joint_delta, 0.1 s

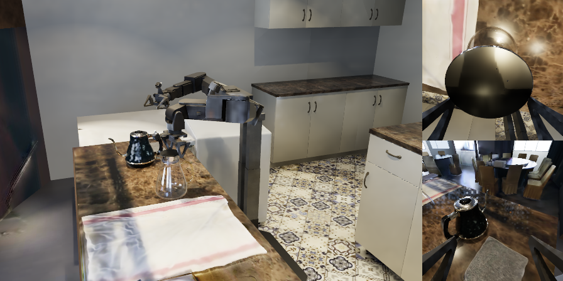R joints -111 90 114 -129 -88 -3 13, 494 -274 254, 79 56 -26, 58 -82 0, 99. L joints 118 -56 -114 112 116 67 -76, 505 315 197, 1 2 -100, 27 -96 -1, 99. Torso joints 20. Base. Camera 863 1815 811, -31 -89 -34, -94 33 0

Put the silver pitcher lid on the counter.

L491500502500500493503500 B500500500
